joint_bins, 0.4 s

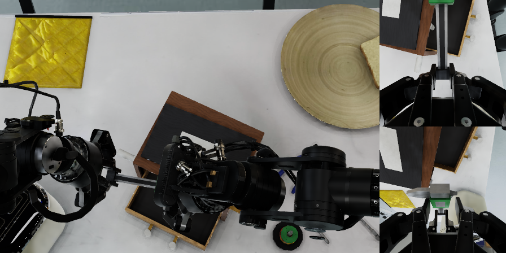R joints 99 -21 -9 103 -82 37 -6, 328 37 217, 22 45 -86, -96 23 -12, 42. L joints -115 22 59 -93 -73 -4 25, 360 135 182, 6 -30 -95, -96 25 -14, 22. Camera 101 5 1175, 33 -1 -94, -3 -100 0

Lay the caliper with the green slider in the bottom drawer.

128 127 128 129 128 128 128 128 128 128 128 128 128 128 128 1
